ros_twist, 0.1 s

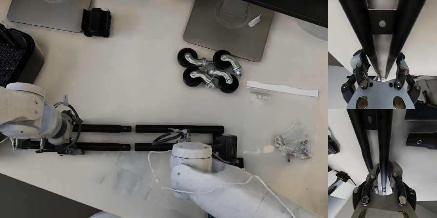R 391 34 22, 33 14 -93, -84 -40 -36, 22. L 291 308 17, 8 -18 -98, 90 43 -1, 78. Camera 221 12 898, 27 13 -96, 44 -90 0

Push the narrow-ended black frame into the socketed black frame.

right_twist: {linear: {x: 0.000, y: 0.000, z: 0.000}, angular: {x: 0.00, y: 0.00, z: 0.00}}
right_gripper: {position: 0.000}
left_twist: {linear: {x: 0.000, y: 0.000, z: 0.000}, angular: {x: 0.00, y: 0.00, z: 0.00}}
left_gripper: {position: 0.037}
